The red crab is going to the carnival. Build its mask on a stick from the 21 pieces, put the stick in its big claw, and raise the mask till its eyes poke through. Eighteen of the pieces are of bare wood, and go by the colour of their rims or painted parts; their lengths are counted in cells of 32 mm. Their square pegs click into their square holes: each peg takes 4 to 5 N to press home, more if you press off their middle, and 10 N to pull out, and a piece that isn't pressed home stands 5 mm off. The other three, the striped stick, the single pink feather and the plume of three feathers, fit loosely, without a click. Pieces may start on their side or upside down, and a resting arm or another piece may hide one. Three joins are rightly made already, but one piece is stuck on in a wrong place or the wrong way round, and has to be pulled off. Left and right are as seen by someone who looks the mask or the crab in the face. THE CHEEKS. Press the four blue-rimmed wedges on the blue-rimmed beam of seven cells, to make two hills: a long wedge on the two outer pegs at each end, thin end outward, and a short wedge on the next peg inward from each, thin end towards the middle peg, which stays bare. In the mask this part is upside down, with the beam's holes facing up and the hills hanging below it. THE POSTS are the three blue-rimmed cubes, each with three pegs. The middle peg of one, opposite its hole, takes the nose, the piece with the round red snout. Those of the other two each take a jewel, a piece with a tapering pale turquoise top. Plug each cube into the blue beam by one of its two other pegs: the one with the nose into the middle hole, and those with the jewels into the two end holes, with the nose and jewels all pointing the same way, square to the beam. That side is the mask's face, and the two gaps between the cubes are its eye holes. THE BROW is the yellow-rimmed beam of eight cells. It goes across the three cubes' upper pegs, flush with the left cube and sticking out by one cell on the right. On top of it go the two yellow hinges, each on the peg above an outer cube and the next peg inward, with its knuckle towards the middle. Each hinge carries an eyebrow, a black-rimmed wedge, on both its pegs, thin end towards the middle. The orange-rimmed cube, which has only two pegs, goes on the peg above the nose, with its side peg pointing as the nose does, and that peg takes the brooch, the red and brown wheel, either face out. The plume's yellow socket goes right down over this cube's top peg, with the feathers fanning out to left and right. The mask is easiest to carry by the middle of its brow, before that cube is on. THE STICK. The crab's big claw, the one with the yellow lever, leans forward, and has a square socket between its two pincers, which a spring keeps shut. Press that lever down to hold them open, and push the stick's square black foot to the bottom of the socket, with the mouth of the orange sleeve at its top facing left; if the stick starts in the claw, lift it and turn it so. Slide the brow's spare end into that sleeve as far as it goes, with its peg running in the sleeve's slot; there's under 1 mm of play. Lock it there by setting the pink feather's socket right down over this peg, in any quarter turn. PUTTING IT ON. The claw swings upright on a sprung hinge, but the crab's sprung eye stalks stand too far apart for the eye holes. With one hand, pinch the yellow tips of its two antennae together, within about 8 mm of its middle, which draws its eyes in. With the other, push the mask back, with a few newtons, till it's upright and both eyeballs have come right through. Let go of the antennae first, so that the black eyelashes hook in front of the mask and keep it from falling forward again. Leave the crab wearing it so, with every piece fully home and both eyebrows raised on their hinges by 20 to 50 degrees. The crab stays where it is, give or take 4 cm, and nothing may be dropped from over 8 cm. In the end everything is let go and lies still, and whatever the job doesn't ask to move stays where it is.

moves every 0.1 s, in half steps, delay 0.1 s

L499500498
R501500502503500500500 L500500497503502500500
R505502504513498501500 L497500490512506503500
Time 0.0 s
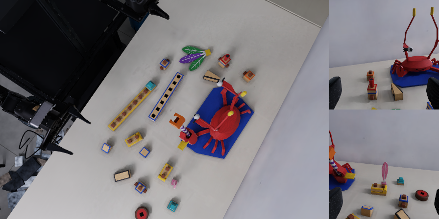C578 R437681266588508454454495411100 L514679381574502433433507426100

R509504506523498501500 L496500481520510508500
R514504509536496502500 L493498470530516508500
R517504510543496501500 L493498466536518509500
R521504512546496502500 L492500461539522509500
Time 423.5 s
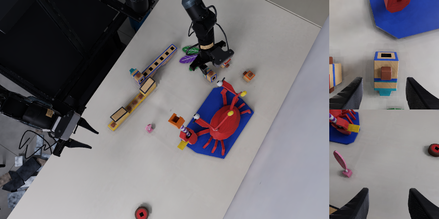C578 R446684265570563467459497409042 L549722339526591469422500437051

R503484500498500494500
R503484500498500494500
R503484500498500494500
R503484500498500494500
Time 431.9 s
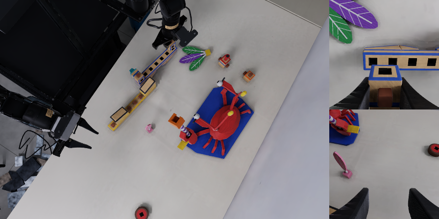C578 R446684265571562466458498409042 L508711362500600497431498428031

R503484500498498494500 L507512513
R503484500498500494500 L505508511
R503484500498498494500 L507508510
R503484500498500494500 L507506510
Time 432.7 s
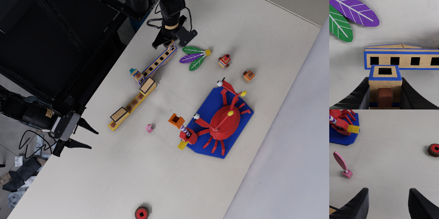C578 R446684265571562467459498409042 L507712363500600498430498428031

R503484500498500494500 L504504509
R502484499498500494500 L504504509
R503484498498500494500 L504504509
R504484499496498495500 L505502506
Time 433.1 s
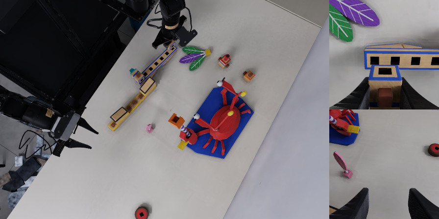C578 R446684265571562467459498409042 L507712363500600498431498428031

R503484500496498495500 L504502505
R503484500498500494500 L504502505
R503484500498500494500 L502500503
R503484500498500494500
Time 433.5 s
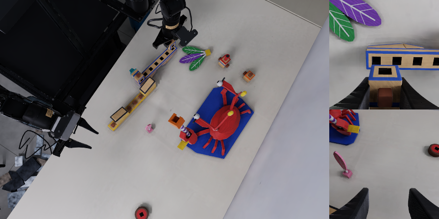C578 R446684265571562467459498409042 L508713363500600498431499428031

R504484499498500494500
R503484500498500494500
R503484500498500494500 L504504505
R503484498498500494500 L507506507
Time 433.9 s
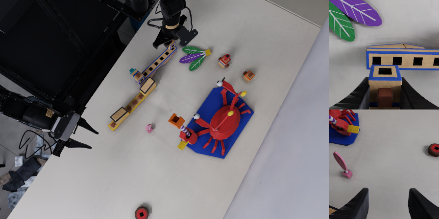C578 R446684265571562467458498409042 L508713363500600498431499428031

R503484498496500495500 L509512506
R503484500498498494500 L509516506503502500490
R503484500498498494500 L507514503
R503484500496498495500 L506514501
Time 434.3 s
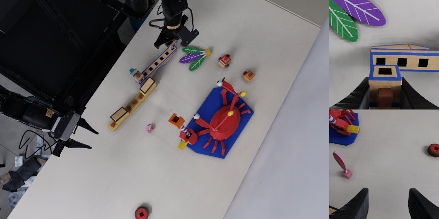C578 R446684265571562467459498409042 L509714364499600500431499428031

R503484500498500494500 L503516500
R503484500498500494500 L503516500
R503484500498500494500 L503514500
R503484500498500494500 L504510499
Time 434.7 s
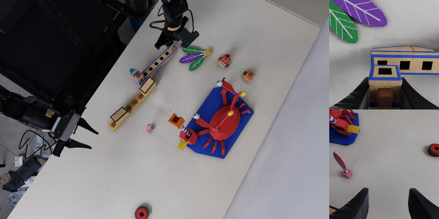C578 R446684265571562467459498409042 L509717365499600500431500428031

R503484500498500494500 L503508500
R504484499498500494500 L502506499
R504484499496500495500
R502484499496500495500
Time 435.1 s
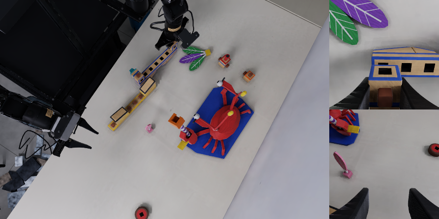C578 R446684265571562467458498409042 L510718365500600500431500428031

R502484499498500494500
R502484499498500494500
R503484500498498494500
R503484500498498494500
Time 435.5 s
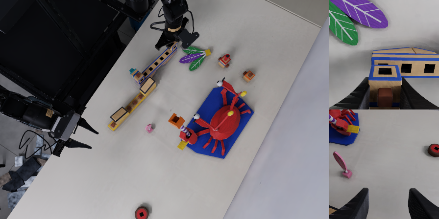C578 R446684265571562466459498409042 L510718365500600500431500428031

R503484500498500494500
R503484500498500494500
R503484498498500494500
R504484499498500494500
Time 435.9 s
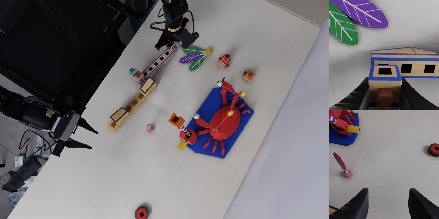C578 R446684265571562467459498409042 L510718365500600500431500428031

R503484500496498495500
R503484500498500494500
R504484499498500494500 L501500502
R503484500498500494500 L503502500
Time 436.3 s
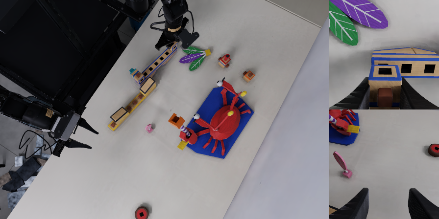C578 R446684265571562467459498409042 L510718365500600500430500428031

R503484500498500494500 L503502500
R503484500498500494500 L506502501499498498490
R503484498498500494500 L503502500
R503484498496500495500
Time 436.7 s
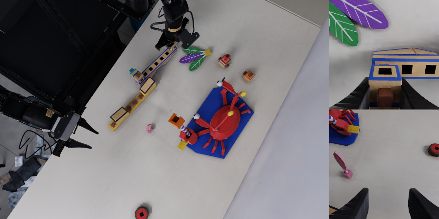C578 R446684265571562467458498409042 L510718365500600500430500428031

R503484500496498495500
R503484500498500494500
R503484500498500494500
R503484500498500494500
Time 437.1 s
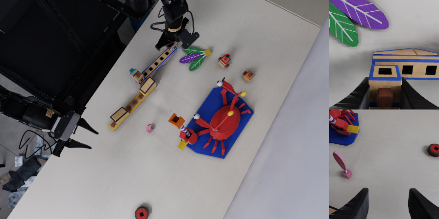C578 R446684265571562466458498409042 L510719365500600500430500428031

R503484500498500494500
R503484500498498494500
R503484500498498494500
R503484500496498495500
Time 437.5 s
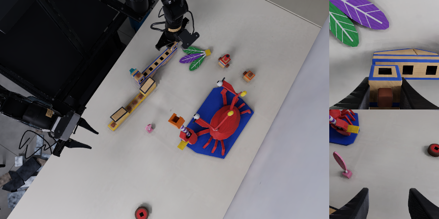C578 R446684265571562467459498409042 L510719365500600500430500428031

R503484500498500494500
R504484499498500494500
R503484498498500494500
R502484499498500494500
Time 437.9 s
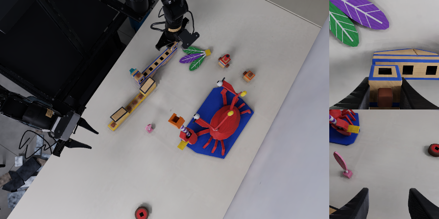C578 R446684265571562467459498409042 L510719365500600500430500428031

R503484500498500494500 L503500500
R503484500498500494500
R503484500498500494500 L502502499
R504484499498500494500
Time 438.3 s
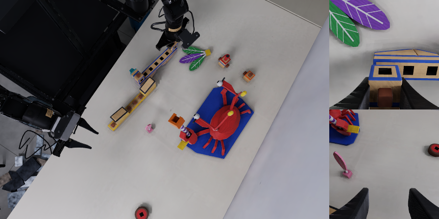C578 R446684265571562467458498409042 L511719365500600500431500428031

R503484500498500494500
R503484500498500494500
R503484500496500495500
R504484499496498495500
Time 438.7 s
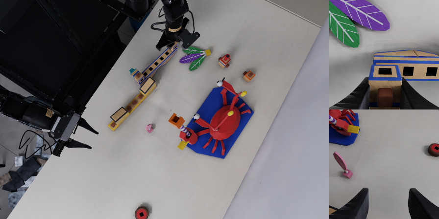C578 R446684265571562467458498409042 L511719365501600499431500428031

R503484498498500494500
R502484499496498495500
R503484500498500494500 L500504500
R503484500498500494500 L500504500
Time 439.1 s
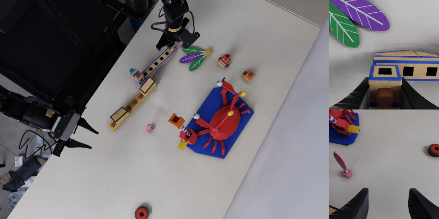C578 R446684265571562467459498409042 L511719365501600499431500428031

R503484500498500494500 L500506500
R503484498498500494500 L498508501
R502484499498500494500 L498510501
R503484500498498494500 L500510500
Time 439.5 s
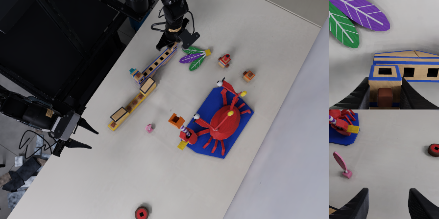C578 R446684265571562466459498409042 L511719365501600499431500428031

R503484500498498494500 L500508500
R503484500498500494500 L500508500
R503484500498500494500 L498504501
R504484499498500494500
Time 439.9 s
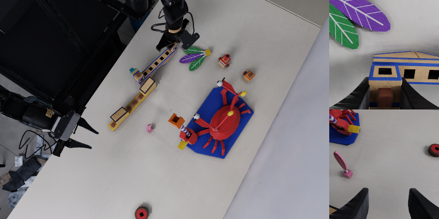C578 R446684265571562467458498409042 L511721365501600499431500428031

R504484499498500494500
R503484500498500494500
R503484500498500494500
R504484499496500495500
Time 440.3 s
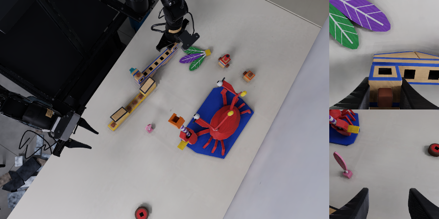C578 R446684265571562467458498409042 L511721365501600499431500428031

R503484498496498495500
R502484499498500494500
R503484500496498495500
R503484500498500494500
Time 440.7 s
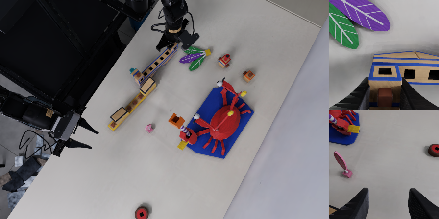C578 R446684265571562467459498409042 L511721365501600499431500428031

R503484500498500494500
R503484498498500494500
R504484499498500494500
R503484500498498494500
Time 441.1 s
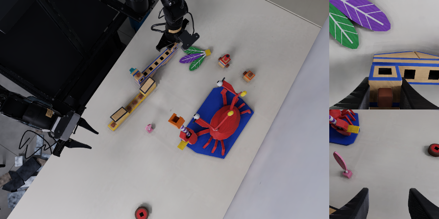C578 R446684265571562467459498409042 L511721365501600499431500428031

R503484500498500494500
R503484500498498494500
R503484500498500494500 L500500500500500500514
R503484500496498495500 L500500500500500500513
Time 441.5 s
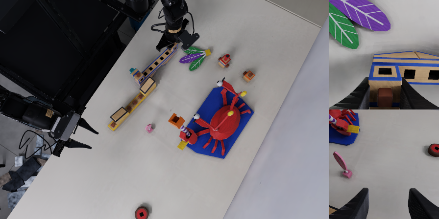C578 R446684265571562467459498409042 L511721365501600499431500428032

R503484500498500494500 L500500500500500500510
R503484500498500494500
R504484499498500494500
R503484500498500494500
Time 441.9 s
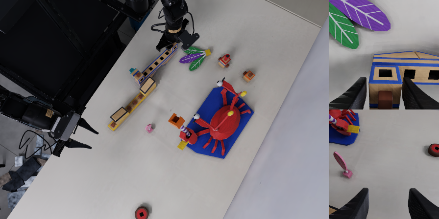C578 R446684265571562467459498409042 L511721365501600499431500428042

R503484500498500494500 L500498500
R504484499496500495500 L500496500
R503484498496500495500 L500486500
R502484499498500494500 L500476500
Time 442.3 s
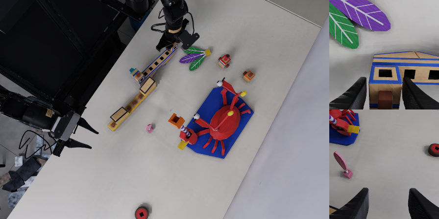C578 R446684265571562467458498409042 L511721365501600499431500428042

R503484500498500494500 L506456495498500497500
R503484500496498495500 L513440491496498495500
R503484500498500494500 L534436483488496487500
R504484499498500494500 L554440476483494480500
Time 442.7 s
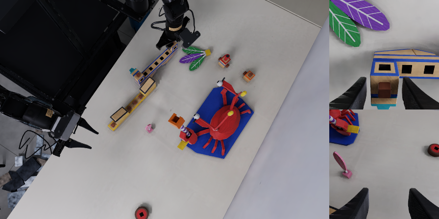C578 R446684265571562466458498409042 L512714364502600498431500428042

R503484500498500494500 L575454474480492472509
R503484500498498494500 L586464473479492468509
R502484499498498494500 L579472473481494470500
R503484500498498494500 L583478475481494470500
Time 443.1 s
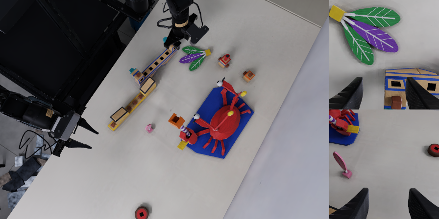C578 R446684265571562466459498409042 L521710362513599492433503426050

R503484500498500494500 L591486479479492468500
R503484500498500494500 L589490483482492468500
R503484498498500494500 L589502490483494470500
R503484498496500495500 L589512497485496469500
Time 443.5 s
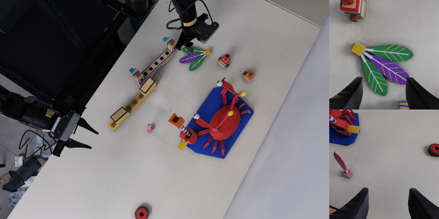C578 R446684265571562467459498409042 L535709359529594483436506423051

R503484500496500495500 L586514500486498471500
R503484500498500494500 L584518501483502470500
R504484499498500494500 L586522503481504467500
R503484500498498494500 L573520502483506470500
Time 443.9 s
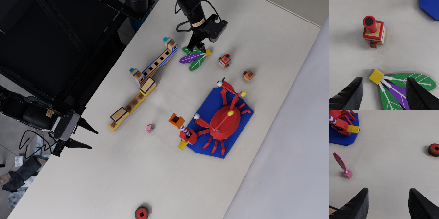C578 R446684265571562466458498409042 L550714360545586476439510421051

R503484500498498494500 L563524502479512471500
R503484500498500494500 L552526497481510470500
R504484499498500494500 L538516498484508477500
R503484498498500494500 L523500498486506491500
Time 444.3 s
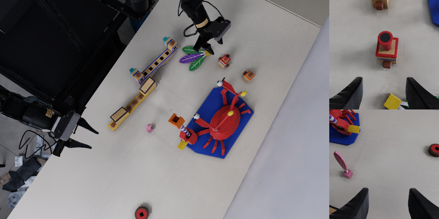C578 R446684265571562467458498409042 L557720361555577466436512424051

R503484500496500495500 L518492497487508495500
R503484500496498495500 L514506495478514496500
R503484500498500494500 L509518491472518495500
R503484498498500494500 L502518489475516496500
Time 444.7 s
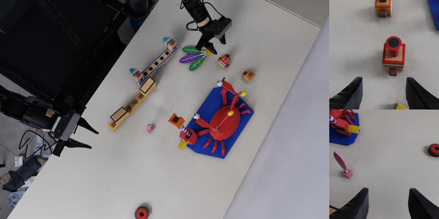C578 R446684265571562467459498409042 L559721362555573459433509426051

R503484500498500494500 L503510483479512495500
R503484500498500494500 L506506484484510494500
R503484500498500494500 L506506484485508496500
R503484498498500494500 L505504487488504497500
